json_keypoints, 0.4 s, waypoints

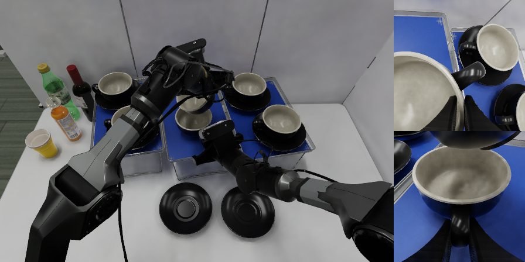R 415 -13 167, 78 46 -42, 51 -86 0, 15. L 483 -26 288, 57 -32 -76, -4 -93 37, 7. Camera 1 8 732, 61 0 -79, 0 -100 0
{"right": {"points": [321.2, -68.3, 217.8, 406.1, 1.7, 166.9, 423.7, -28.2, 167.0]}, "left": {"points": [414.9, 12.8, 379.0, 482.5, -38.7, 293.3, 483.6, -13.6, 283.3]}}

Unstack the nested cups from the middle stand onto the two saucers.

{"right": {"points": [320.3, -68.3, 229.2, 408.9, -4.6, 178.3, 419.0, -21.8, 178.4]}, "left": {"points": [422.5, 13.2, 389.3, 493.7, -39.0, 307.5, 495.1, -20.7, 299.5]}}
